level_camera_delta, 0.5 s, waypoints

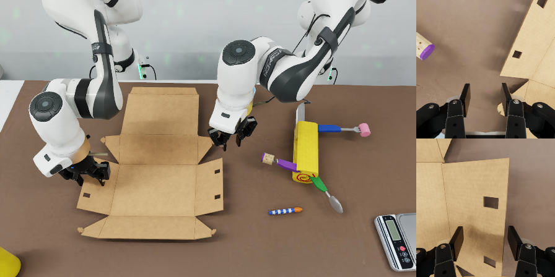R -342 855 468, 0 100 0, -100 0 1, 62. L 69 780 553, 1 100 1, -94 2 -33, 42. Camera 896, 0 81 59, 100 0 0

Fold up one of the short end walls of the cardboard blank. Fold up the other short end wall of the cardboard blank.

R500499499500500500499 L479524420500536501506
